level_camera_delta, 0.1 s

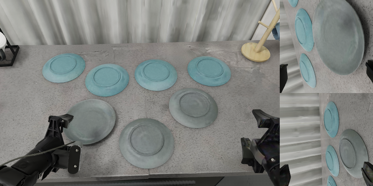R 298 489 267, 2 35 94, 1 94 -35, 98. L -211 559 292, 20 54 81, -14 84 -53, 98. Camera 657, 0 78 62, 100 0 0

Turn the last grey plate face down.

R501511501495500500499 L501509502497500500501
